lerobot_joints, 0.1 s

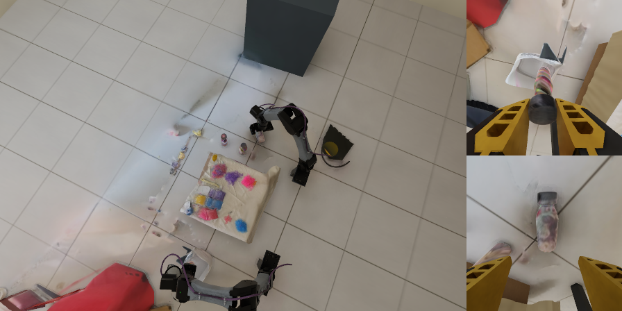R joints -26 131 71 -31 0 26, 328 -465 -105, -2 1 -100, -79 -62 0, 92. L joints 20 113 91 -60 0 8, 379 448 86, 13 5 -99, 20 -98 -2, 30. Camera 292 104 1285, 10 -24 -97, -92 -40 1
{"right_j1.pos": -25.7, "right_j2.pos": 131.0, "right_j3.pos": 71.2, "right_j4.pos": -31.5, "right_j5.pos": -0.2, "right_j6.pos": 26.3, "right_grip.pos": 99, "left_j1.pos": 19.7, "left_j2.pos": 113.0, "left_j3.pos": 90.9, "left_j4.pos": -60.3, "left_j5.pos": -0.1, "left_j6.pos": 8.5, "left_grip.pos": 32}

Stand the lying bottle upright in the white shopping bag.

{"right_j1.pos": -25.7, "right_j2.pos": 131.4, "right_j3.pos": 71.2, "right_j4.pos": -31.0, "right_j5.pos": -0.1, "right_j6.pos": 26.4, "right_grip.pos": 100, "left_j1.pos": 19.6, "left_j2.pos": 113.3, "left_j3.pos": 91.0, "left_j4.pos": -60.0, "left_j5.pos": 0.1, "left_j6.pos": 8.3, "left_grip.pos": 0}
